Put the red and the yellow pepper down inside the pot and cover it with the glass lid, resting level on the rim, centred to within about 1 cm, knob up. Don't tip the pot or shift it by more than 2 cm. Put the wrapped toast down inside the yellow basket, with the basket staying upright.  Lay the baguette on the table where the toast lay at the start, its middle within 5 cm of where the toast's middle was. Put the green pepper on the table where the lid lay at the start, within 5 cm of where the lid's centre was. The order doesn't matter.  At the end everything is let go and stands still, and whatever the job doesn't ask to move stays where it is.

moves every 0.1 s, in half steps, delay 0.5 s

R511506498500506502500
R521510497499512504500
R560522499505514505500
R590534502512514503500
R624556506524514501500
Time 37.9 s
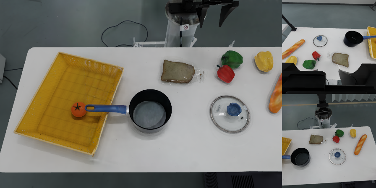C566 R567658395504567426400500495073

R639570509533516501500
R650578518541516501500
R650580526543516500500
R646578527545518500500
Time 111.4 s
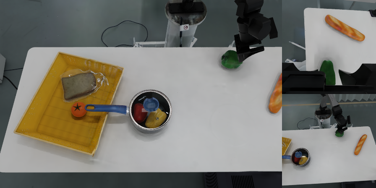C566 R613697387548586481487486402074

R492548506508504502500
R492540506508504502500
R493530505508504502500
R496522501506504501500
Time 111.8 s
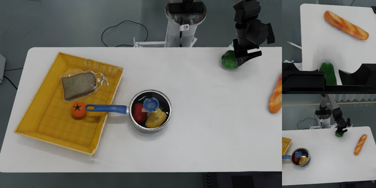C566 R614704386548586481486487402074

R496520501506504501500
R496518501506504501500
R496518501506504501500
R495516503506504501500
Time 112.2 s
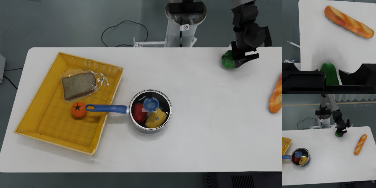C566 R614708387548586482486488402074

R496510501
hold
hold
hold
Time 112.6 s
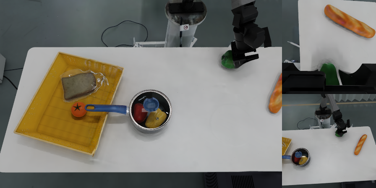C566 R614709387548586483485488402074

R500492500498500500460
R500482498498500500460
R497466503502500500460
R496450509504500501460
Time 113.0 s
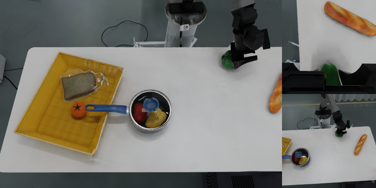C566 R614710387547587484484490402074

R495432493504504499460
R496422474501510496460
R488420419494526488490
R479430374492542482490
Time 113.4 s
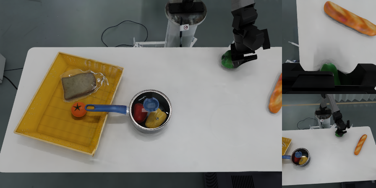C566 R613710387547587484484491402059

R464450336489560477490
R457466320486574472490
R455478319482582471490
R460478316478586472490
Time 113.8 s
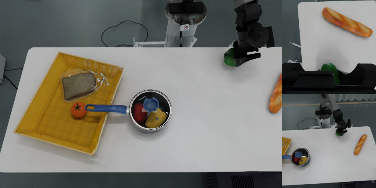C566 R614701382547586481480490403059

R465480322475580474490
R466480326473574475490
R471486356474558478490
R475492384478544481490
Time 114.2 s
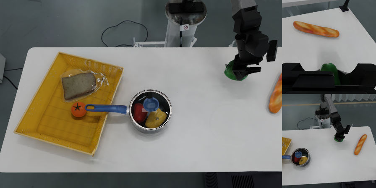C566 R607696358547580462452487413059

R482506424485528486490
R488516446490518491490
R494522472495510495490
R498524483497504497490
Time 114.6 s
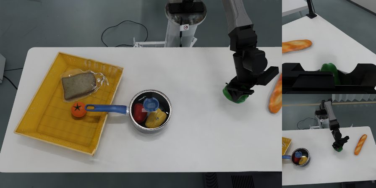C566 R601697328534568435419486443059

R496518489498502498490
R495518493500500498490
R497526497504500501490
R494532499
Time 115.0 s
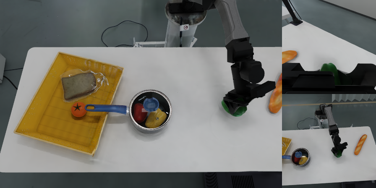C566 R599701320530564429413488453059

R495522497
R495506497
R495506497
R497506497
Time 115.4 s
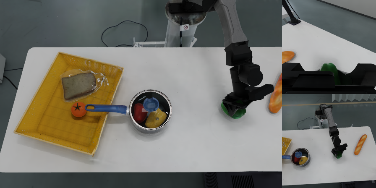C566 R600704319530564429412489454059

R497506497502500500516
R495506497502500500516
R495506497502500500516
R496504501
R495498503
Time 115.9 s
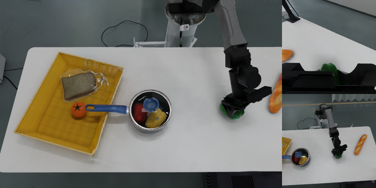C566 R600707319529565430412490454059

R498492502
R500492500
R502492500
R502494500
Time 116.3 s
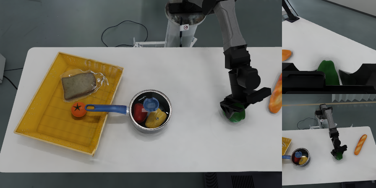C566 R599708319529565430412490454075

hold
hold
hold
hold
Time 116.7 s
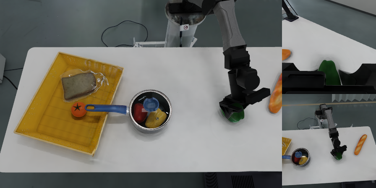C566 R599708319529565430412490454074

R504460499490500498500
R505420497482500496500
R505392503482502496500
R506358501479504495500
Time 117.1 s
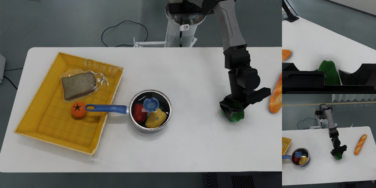C566 R599708319529566430412490454074

R515342507477512493500
R524348522481520492500
R556372550489532487500
R587402577496540483500
R615432600498550475500
R623446608493558468500
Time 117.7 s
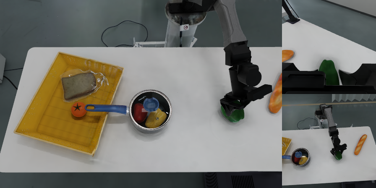C566 R598701320528564428411489455074

R618458613488566464500
R607462608482572463500
R601474605477576466500
R604488604476574470500
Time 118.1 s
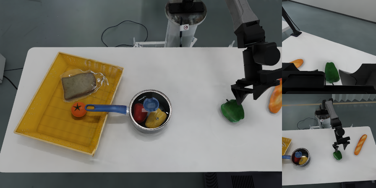C566 R608684329519559422405492471074

R608494603478566472500
R607500605479558475500
R598510584485546476500
R591520560488536479500
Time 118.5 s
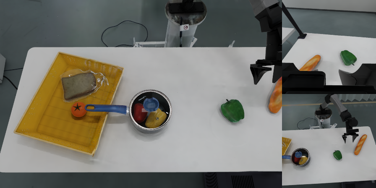C566 R627685348506559420400501493074

R564528525492526482500
R544530496492518482500
R513532480496514489500
R498532475497510495500
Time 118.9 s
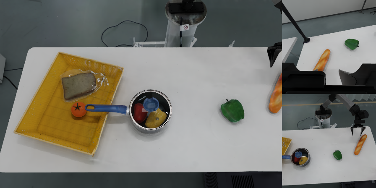C566 R652685368491551414403515520074

R495518478497506495500
R496506483497504495500
R499498487495504495500
R504498493497502495500
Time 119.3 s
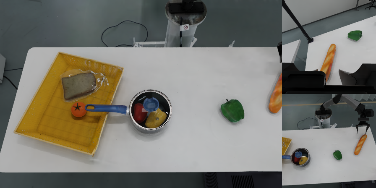C566 R662689371488550414406522526074

R506498493497502495500
R506498493497502495500
R506498493
R503500495
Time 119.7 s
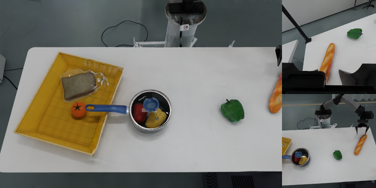C566 R661693369486550415407522529074

R503500497
hold
hold
hold
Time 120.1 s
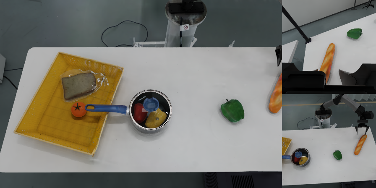C566 R661692369486550415407523529074

hold
hold
hold
R499498479498498500500
